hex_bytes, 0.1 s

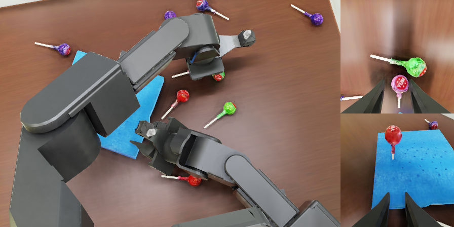R -65 1025 201, -76 56 33, 39 -1 92, 23. L 69 1031 359, 9 100 3, 25 0 -97, 38. Camera 1055, 0 97 24, 100 0 0

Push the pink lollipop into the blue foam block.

8048007FD800800800C318047F87F78008008009CD
